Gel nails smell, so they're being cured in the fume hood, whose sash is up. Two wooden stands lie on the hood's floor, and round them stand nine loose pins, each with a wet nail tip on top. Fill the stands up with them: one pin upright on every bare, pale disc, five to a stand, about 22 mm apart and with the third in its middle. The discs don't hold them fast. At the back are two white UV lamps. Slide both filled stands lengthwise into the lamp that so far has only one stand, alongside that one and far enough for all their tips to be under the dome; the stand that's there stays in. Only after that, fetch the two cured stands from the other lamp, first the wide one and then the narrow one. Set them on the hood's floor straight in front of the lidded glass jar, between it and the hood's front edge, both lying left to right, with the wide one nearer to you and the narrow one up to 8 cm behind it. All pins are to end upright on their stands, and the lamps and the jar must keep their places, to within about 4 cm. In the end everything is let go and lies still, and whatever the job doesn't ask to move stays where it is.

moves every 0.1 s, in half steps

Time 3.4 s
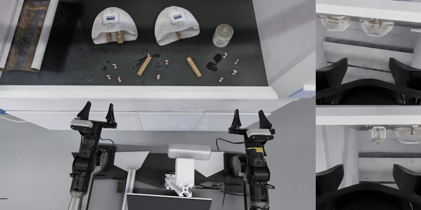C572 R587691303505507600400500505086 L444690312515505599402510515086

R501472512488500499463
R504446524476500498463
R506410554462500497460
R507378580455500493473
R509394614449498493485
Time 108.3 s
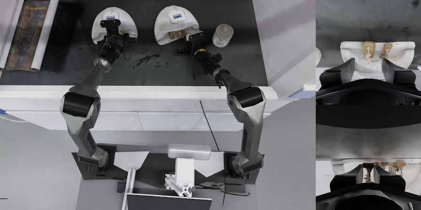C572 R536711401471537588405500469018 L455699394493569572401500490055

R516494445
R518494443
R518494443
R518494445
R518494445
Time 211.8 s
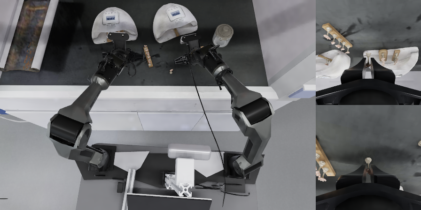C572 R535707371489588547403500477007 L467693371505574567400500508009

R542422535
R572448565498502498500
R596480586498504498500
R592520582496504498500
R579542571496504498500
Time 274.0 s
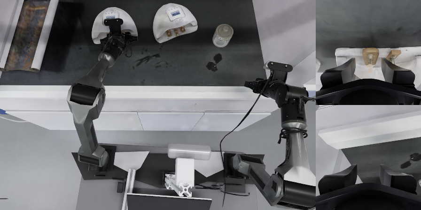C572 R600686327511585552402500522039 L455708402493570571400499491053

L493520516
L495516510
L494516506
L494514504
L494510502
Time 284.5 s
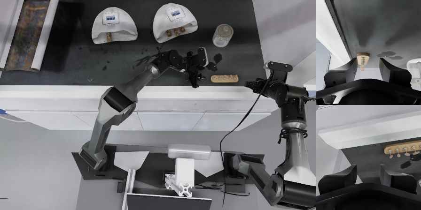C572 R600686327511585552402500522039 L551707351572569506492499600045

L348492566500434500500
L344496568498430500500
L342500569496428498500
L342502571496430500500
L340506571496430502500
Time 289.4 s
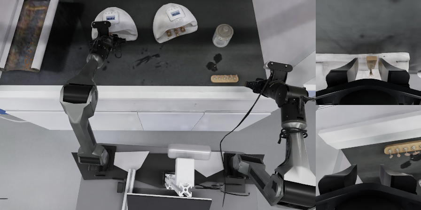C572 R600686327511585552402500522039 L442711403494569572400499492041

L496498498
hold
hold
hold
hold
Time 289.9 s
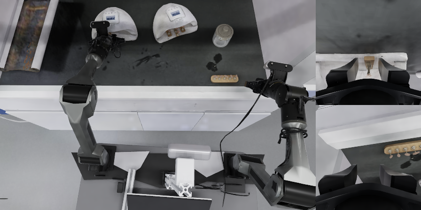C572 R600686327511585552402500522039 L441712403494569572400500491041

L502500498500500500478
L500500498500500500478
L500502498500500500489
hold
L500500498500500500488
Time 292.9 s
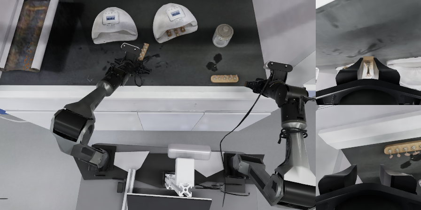C572 R600686327511585552402500522039 L480707368527569567408499538020

L546510505500514500490
L547506509500514498490
L547506507500514498490
L549506507498514500490
L560506504498518500490
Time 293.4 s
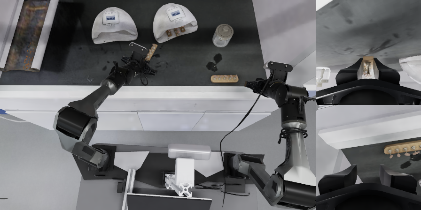C572 R600686327511585552402500522039 L487706367533569565411499547020

L572506501498524500490
L580504499498528500490
L584504496498528498490
L610502495498536498490
L634500491498546498490
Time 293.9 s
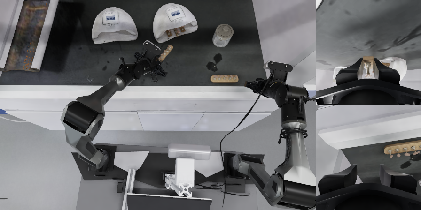C572 R600686327511585552402500522039 L504705367546569556424498565020

L653498486496554498490
L657498482496556498490
L659500478496556498490
L659502476496556498490
L633502475494548498490
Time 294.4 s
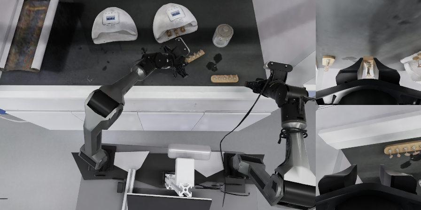C572 R600686327511585552402500522039 L531705366562569538451496587020

L609500475492540499490
L591496476492532497490
L585490476494530496490
L579486477496530496490
L573484475496528496490
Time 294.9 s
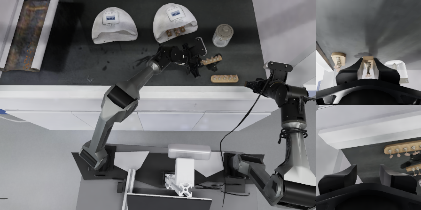C572 R600686327511585552402500522039 L551707364568570521474496596019

L571482475494528496490
L568480473494526494490
L562494472492524495490
L554508472492520495490
L538516473492514495490
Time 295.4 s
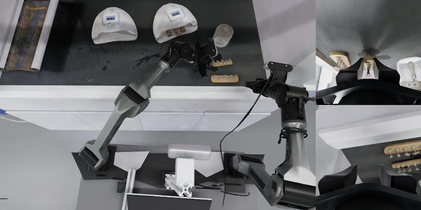C572 R600686327511585552402500522039 L562711364569571511488496599019

L524520476492508495490
L517500479493506492490
L515492479493506492490
L513490477492504495490
L510490475492504495490
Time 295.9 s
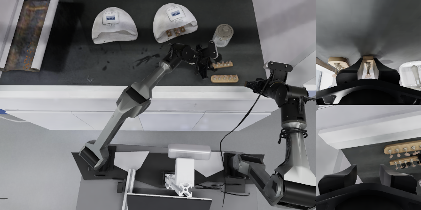C572 R600686327511585552402500522039 L563714364570571511489495599019

L512488475492504495490
L512490475492504495490
L511488479494506494490
L507488484494504496490
L503488490
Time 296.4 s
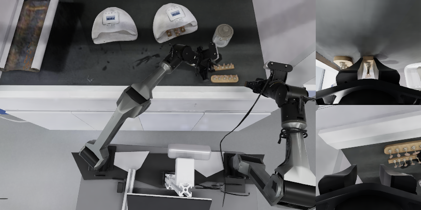C572 R600686327511585552402500522039 L564714361571570507491499600019

L502490498
L502490502
L502490502
L500490502
L500494502
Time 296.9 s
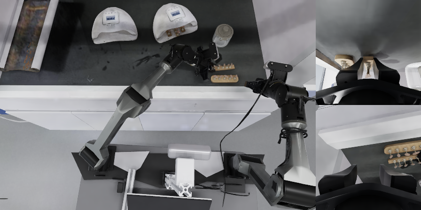C572 R600686327511585552402500522039 L564713361571570506491500600019

L500494502
L500496502
L500496502
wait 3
L500502502
L500506502
L500506502
L500506502
L500506502502500500514
L500506502502500500511
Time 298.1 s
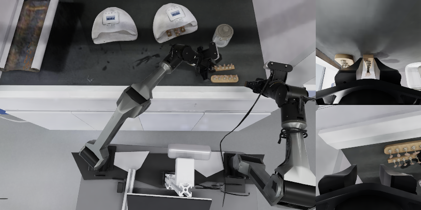C572 R600686327511585552402500522039 L564713361572570506491500600026

L500504504502500500507
L498504502
L498506502
L498506502
L478488499
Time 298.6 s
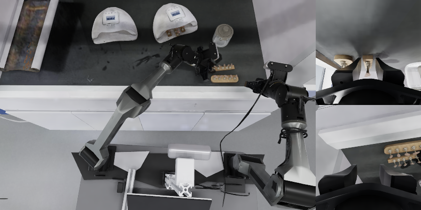C572 R600686327511585552402500522039 L564713361571570507491500600030

L456470495
L419460489
L393456489502496500500
L367464483502494502500
L354472476500494504500
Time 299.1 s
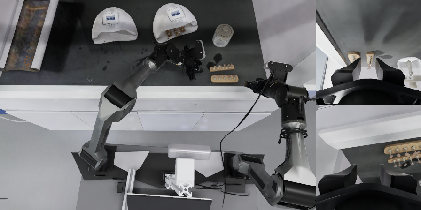C572 R600686327511585552402500522039 L545704357571570509489499599030

L348480468498494504500
L345486466496494504500
L353492466494496506500
L363496465492496507500
L400508469490500505500
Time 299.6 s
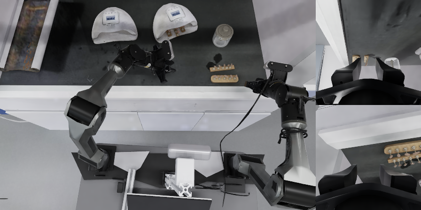C572 R600686327511585552402500522039 L514695353569570517482494598030

L434518470488504505500
L470528476486506503500
L489534479484506503500
L499536482484506503500
L501536482484506503500
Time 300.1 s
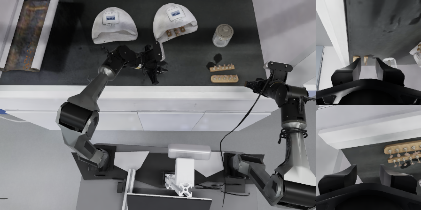C572 R600686327511585552402500522039 L508693351569570518481493598030

L501534484484506503500
L503536484484506503500
L501532488486504503500
L501526492488502503500
L500516496492502501500
L500508498
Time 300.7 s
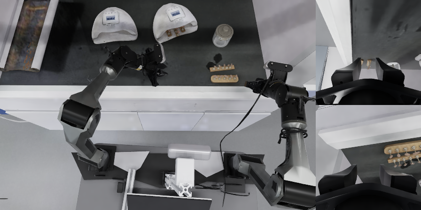C572 R600686327511585552402500522039 L508697349568572512484499599030

hold
hold
hold
hold
hold
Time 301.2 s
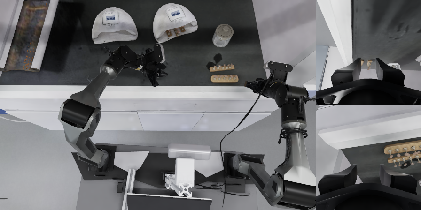C572 R600686327511585552402500522039 L508698349569572512484500599030

hold
hold
hold
hold
hold
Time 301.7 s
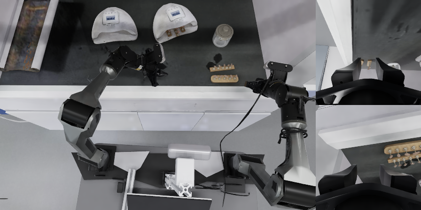C572 R600686327511585552402500522039 L508698349569572512484500599030

hold
hold
hold
hold
hold
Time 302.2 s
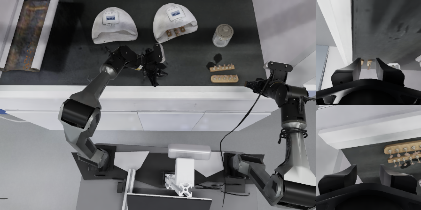C572 R600686327511585552402500522039 L508698349569572512484500599030

done
